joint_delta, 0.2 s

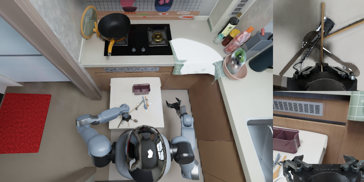R joints -88 70 47 107 11 -23 -27, 424 -330 201, 80 22 -56, 26 -96 0, 103. L joints 23 -54 56 -89 -140 18 -66, 241 112 11, -23 -5 -97, 21 -98 0, 5. Camera 64 31 1416, 35 -2 -94, -3 -100 1

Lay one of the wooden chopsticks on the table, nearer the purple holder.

L495506496483493496488495
